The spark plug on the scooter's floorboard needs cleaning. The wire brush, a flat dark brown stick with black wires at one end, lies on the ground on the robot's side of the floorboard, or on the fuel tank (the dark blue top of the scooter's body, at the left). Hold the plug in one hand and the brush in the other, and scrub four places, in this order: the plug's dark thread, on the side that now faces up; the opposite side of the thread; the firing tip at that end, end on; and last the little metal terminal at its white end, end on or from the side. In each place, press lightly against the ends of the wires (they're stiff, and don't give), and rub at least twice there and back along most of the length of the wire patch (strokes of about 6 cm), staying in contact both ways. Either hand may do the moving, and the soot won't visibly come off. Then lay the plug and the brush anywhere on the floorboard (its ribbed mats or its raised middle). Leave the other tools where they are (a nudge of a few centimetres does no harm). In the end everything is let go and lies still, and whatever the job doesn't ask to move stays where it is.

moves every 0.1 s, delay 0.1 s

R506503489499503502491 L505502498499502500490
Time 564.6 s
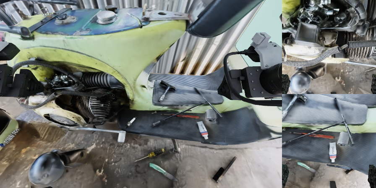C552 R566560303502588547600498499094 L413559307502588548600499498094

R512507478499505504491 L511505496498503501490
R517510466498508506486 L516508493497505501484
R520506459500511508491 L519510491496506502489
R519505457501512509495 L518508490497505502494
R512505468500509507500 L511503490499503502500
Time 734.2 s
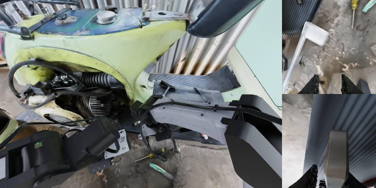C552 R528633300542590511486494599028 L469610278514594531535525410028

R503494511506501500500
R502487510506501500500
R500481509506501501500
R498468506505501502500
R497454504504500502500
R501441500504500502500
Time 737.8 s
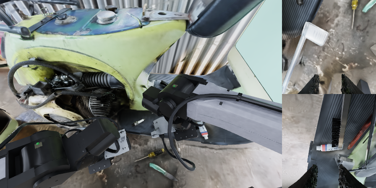C552 R539602293542589515487489599028 L469610278514594531535525410028

done
